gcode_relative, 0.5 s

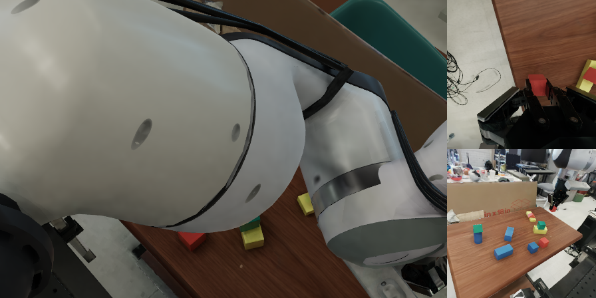R 641 -220 65, 3 1 -100, 14 99 1, 29. Camera 328 -243 792, 31 36 -88, 75 -66 0

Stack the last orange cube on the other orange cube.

G91 G1 X-73.0 Y105.1 Z14.3 A0.1 B0.1 C4.2 S0.0
